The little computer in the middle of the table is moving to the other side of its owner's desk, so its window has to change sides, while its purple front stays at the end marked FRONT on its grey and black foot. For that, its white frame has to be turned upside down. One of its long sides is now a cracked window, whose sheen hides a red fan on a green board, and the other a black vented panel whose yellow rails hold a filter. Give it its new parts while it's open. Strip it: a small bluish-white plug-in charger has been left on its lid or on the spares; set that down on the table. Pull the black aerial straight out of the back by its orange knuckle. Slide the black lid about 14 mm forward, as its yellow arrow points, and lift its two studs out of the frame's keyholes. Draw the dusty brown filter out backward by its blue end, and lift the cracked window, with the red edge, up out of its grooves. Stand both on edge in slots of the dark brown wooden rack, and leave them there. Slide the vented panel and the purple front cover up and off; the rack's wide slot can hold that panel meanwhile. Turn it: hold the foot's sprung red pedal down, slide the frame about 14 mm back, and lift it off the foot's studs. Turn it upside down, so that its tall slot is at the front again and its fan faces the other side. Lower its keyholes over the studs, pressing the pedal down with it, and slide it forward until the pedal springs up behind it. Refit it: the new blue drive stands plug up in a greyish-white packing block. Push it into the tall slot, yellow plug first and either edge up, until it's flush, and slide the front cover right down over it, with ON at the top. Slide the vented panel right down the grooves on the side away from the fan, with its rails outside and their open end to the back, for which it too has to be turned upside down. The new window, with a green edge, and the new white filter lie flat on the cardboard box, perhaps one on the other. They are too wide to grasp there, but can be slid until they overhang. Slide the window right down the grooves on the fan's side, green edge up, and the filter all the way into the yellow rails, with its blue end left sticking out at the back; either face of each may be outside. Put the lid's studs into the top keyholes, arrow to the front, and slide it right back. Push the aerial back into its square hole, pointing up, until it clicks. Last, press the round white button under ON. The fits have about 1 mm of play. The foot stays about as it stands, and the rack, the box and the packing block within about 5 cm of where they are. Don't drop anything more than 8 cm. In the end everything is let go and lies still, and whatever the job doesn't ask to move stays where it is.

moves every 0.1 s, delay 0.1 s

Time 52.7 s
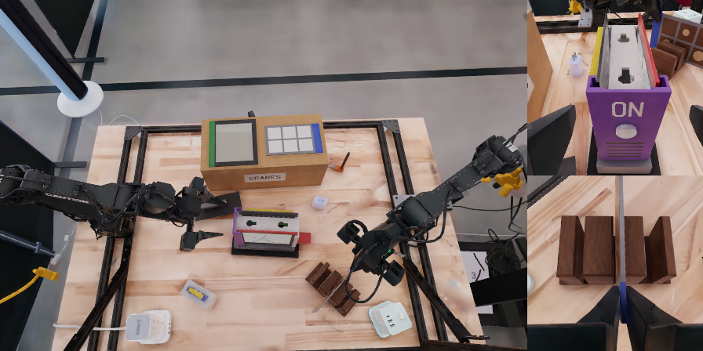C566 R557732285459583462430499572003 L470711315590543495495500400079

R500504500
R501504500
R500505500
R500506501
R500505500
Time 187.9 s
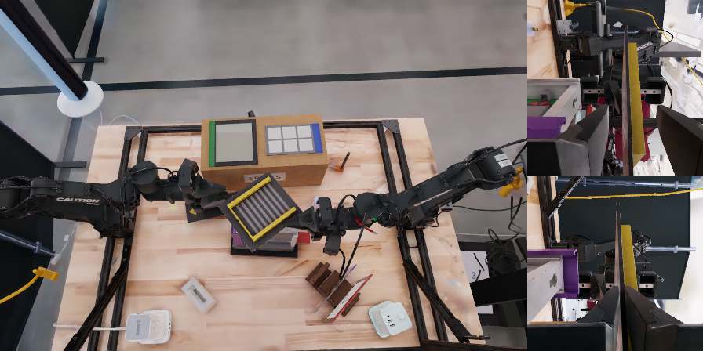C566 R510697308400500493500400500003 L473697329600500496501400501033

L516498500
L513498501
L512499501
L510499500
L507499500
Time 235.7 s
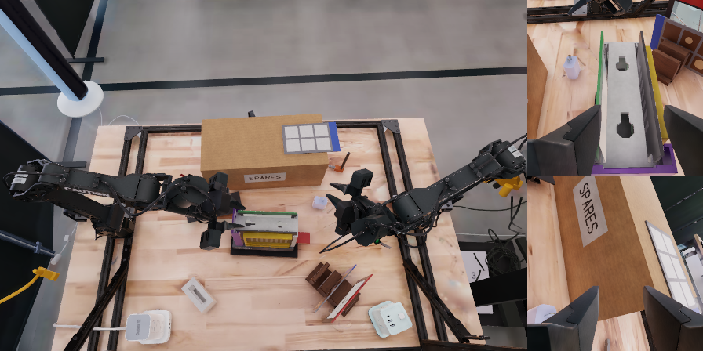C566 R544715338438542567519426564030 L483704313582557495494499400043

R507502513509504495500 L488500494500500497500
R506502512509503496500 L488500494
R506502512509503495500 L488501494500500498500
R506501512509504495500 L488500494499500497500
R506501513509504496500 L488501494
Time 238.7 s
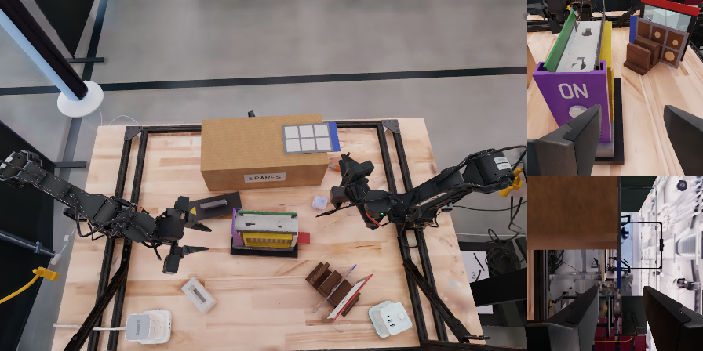C566 R556717364467502594500400502030 L462710301590543494494500400043

R501500503 L499503499
hold
hold
hold
hold
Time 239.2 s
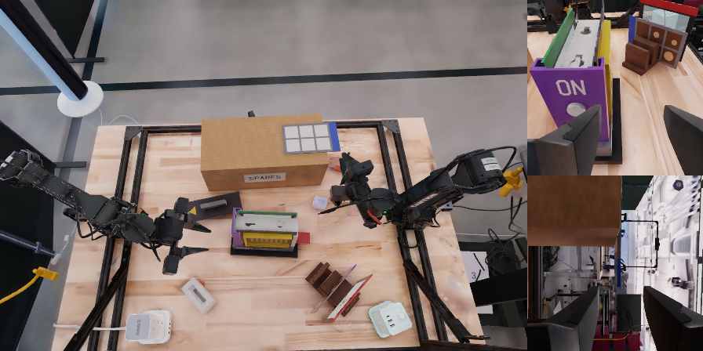C566 R556717365468500595499400500030 L461711300591542494494499400043

R498500505
R495500511
R494500514
R495500510
R495500510500499501500
R495500511
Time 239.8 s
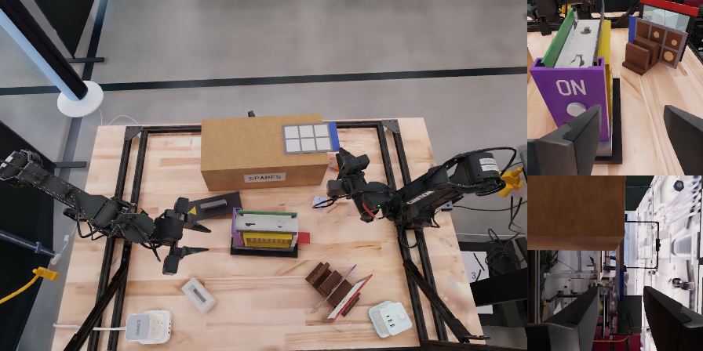C566 R554718370467500595499400500030 L461711301591542494494499400043

R496500513
R496499511
R497499507
R498500502
hold
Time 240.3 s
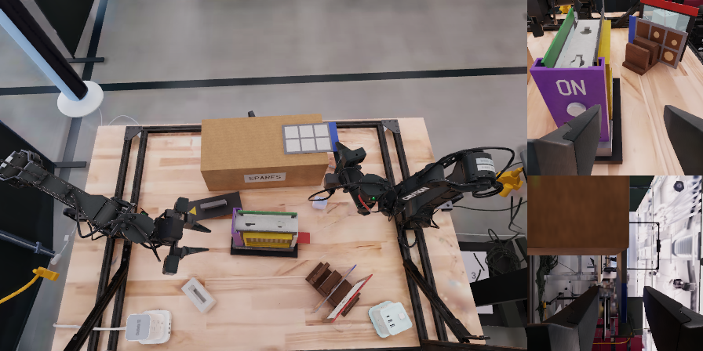C566 R552718375467500594500400500030 L461711301591542494494499400043

R499500500500500500470
R499500500500500500470
R500500500500500500482
hold
hold
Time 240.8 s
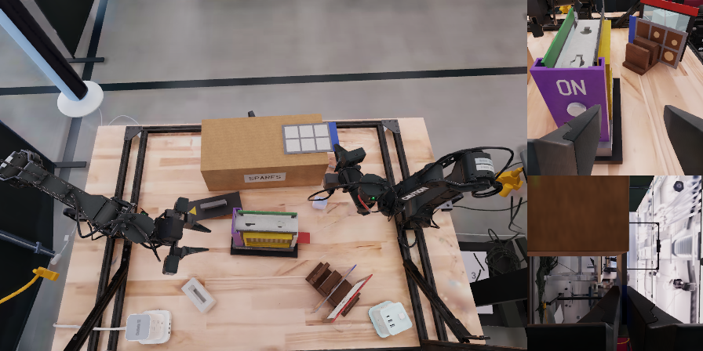C566 R552718375467500594500400500003 L461711301591542494494499400043

hold
R500481500
R500462500
R499472500
R500490500
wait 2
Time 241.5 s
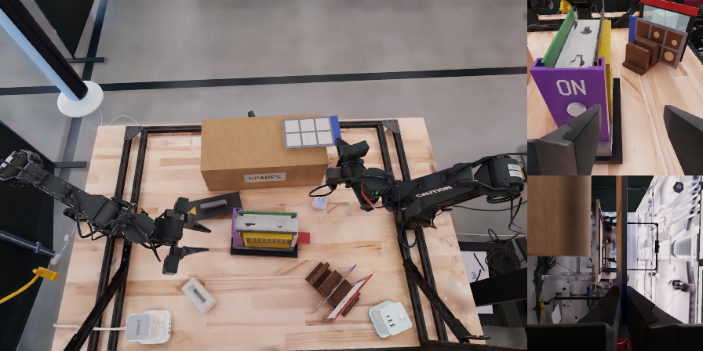C566 R552709375466501594499400500003 L461711301591542494494499400043

hold
R501497496498498505498
R501496492496495508498
R501496489495494511498
R501496488494493512498
R501496487494492512498
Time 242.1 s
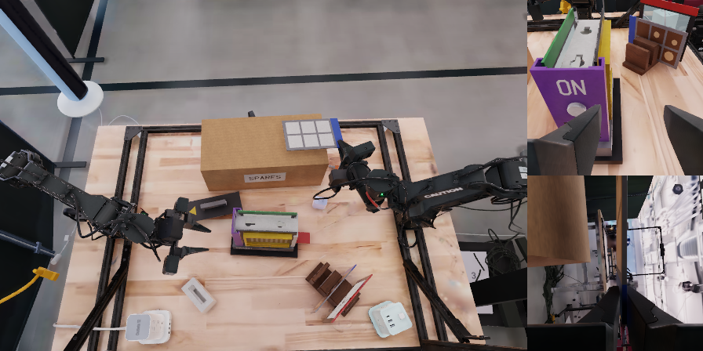C566 R553707371461502592510401506003 L461711301591542494494499400043

R501497487494492511498
R501497486494493510498
R500497486494492509498
R500498486494492508498
R499499487494492508498
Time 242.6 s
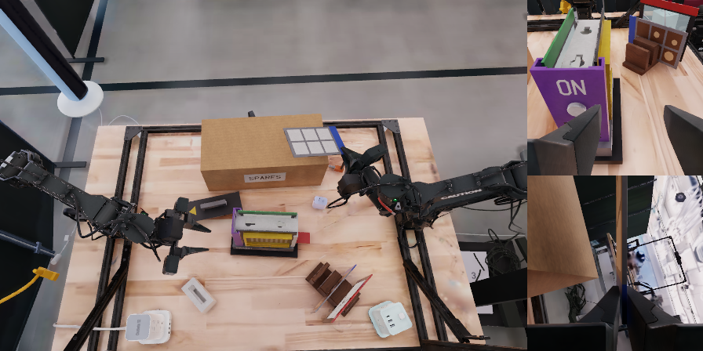C566 R553706365448504586526405520003 L461711301591542494494499400043

R498499486494491507498
R499500486494491506498
R499501486494491505498
R499500486494492504498
R498500486494492504498
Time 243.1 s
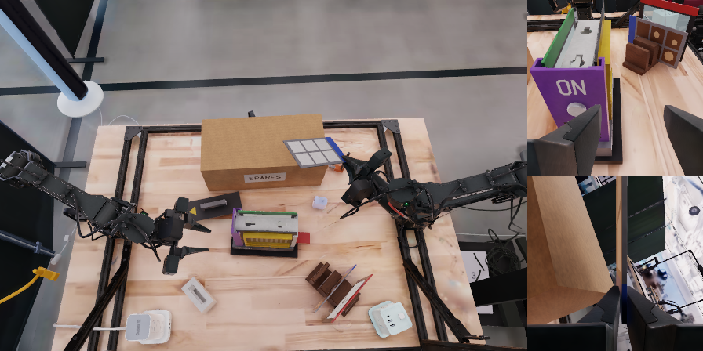C566 R553706357435507576531412535003 L461711301591542494494499400043

R498499486494491504498
R499499486494491503498
R499500485493491503498
R499500484493491503498
R499500487495492502498
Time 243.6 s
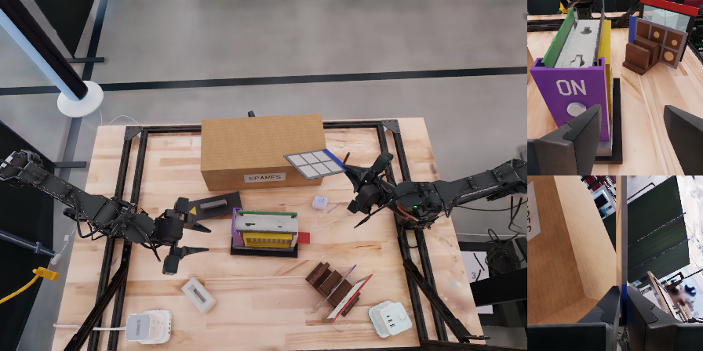C566 R552706350425511565529417548003 L461711301591542494494499400043

R500501486495492501498
R500502486494491500498
R500501484493491501498
R500500487494492501498
R501501487494492500498
